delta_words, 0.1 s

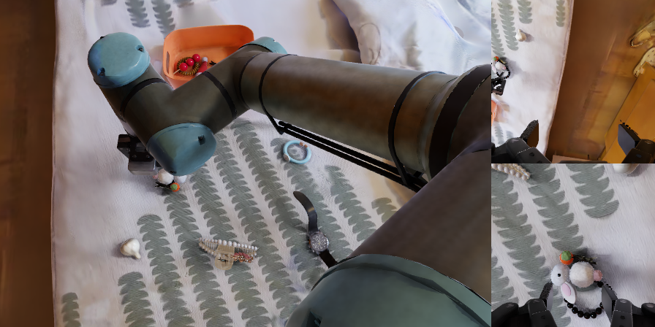R -157 693 323, 0 100 0, -100 0 0, 57. L -383 330 87, -19 88 44, -92 -2 -38, 88. Camera 760, 0 91 42, 100 0 0

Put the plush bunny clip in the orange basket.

R down 9 near 8 ccw 3 open 24 L open 1
